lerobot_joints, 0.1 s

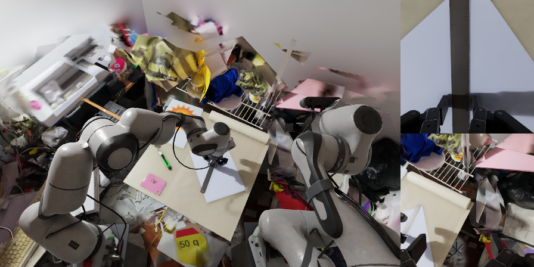R joints -5 -64 -7 -160 -3 126 -9, 348 -451 406, 49 -2 -87, -2 -100 1, 88. L joints -28 45 -30 -100 31 135 -53, 377 -147 18, 0 2 -100, -36 -93 -2, 38. Camera -112 -42 1116, 53 -3 -85, -2 -100 2
{"right_j1.pos": -5.1, "right_j2.pos": -64.1, "right_j3.pos": -7.3, "right_j4.pos": -160.5, "right_j5.pos": -3.1, "right_j6.pos": 125.5, "right_j7.pos": -8.5, "right_grip.pos": 100, "left_j1.pos": -28.2, "left_j2.pos": 44.8, "left_j3.pos": -29.8, "left_j4.pos": -100.2, "left_j5.pos": 31.1, "left_j6.pos": 135.4, "left_j7.pos": -53.3, "left_grip.pos": 43}

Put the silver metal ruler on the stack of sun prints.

{"right_j1.pos": -5.1, "right_j2.pos": -64.1, "right_j3.pos": -7.4, "right_j4.pos": -160.5, "right_j5.pos": -3.1, "right_j6.pos": 125.5, "right_j7.pos": -8.5, "right_grip.pos": 100, "left_j1.pos": -28.2, "left_j2.pos": 45.1, "left_j3.pos": -29.6, "left_j4.pos": -100.3, "left_j5.pos": 31.2, "left_j6.pos": 135.8, "left_j7.pos": -53.3, "left_grip.pos": 43}
